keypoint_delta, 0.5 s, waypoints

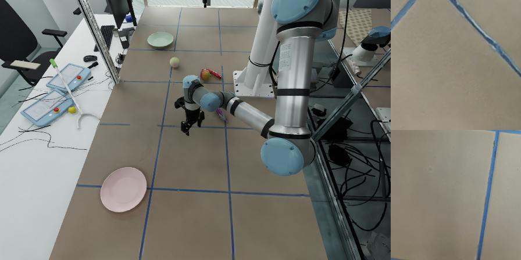R 75 805 1857, 6 100 -2, -9 2 100, 87. L -15 905 613, 2 98 -18, 72 11 69, 88. Camera 1016, 0 83 56, 100 0 0

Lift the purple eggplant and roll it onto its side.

L616532659510496505477511547
